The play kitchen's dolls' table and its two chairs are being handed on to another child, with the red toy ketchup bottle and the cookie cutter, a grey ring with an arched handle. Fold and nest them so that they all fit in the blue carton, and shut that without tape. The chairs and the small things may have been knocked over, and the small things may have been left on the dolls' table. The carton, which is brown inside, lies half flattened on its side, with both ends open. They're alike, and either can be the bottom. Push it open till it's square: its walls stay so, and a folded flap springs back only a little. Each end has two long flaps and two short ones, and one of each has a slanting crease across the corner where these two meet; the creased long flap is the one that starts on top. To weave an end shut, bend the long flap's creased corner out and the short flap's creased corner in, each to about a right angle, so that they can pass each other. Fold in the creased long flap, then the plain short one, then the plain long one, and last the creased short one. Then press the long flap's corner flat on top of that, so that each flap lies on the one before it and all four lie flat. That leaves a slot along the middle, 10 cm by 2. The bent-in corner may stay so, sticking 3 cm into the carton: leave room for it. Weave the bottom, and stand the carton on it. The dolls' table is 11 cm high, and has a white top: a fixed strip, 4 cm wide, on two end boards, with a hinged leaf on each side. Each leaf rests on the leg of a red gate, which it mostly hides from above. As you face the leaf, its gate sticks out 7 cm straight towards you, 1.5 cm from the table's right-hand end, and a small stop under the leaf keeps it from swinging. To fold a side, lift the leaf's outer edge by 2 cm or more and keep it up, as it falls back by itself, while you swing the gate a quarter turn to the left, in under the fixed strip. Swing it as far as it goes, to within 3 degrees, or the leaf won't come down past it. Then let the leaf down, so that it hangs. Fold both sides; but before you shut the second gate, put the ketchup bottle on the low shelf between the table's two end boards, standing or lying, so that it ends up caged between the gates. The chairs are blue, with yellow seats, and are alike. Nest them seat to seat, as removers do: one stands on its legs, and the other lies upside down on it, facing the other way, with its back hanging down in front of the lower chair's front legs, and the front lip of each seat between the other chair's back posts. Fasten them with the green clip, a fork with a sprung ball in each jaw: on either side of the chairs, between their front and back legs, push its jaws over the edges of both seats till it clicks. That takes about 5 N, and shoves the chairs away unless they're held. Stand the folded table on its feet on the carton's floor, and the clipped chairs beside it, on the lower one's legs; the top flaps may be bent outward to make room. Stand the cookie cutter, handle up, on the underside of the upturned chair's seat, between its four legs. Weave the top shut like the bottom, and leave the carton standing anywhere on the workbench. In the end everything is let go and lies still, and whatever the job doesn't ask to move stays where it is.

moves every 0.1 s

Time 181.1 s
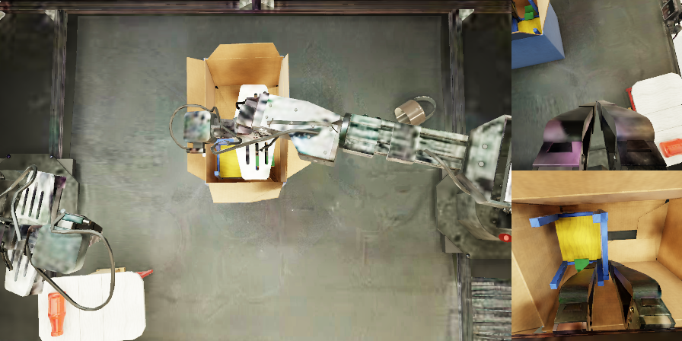C584 R496683282487599501499499600013 L442649243546588492518500598000

R503521496499499497490
R503518496499500497490
R503515496499500497490
R503514496499500496490
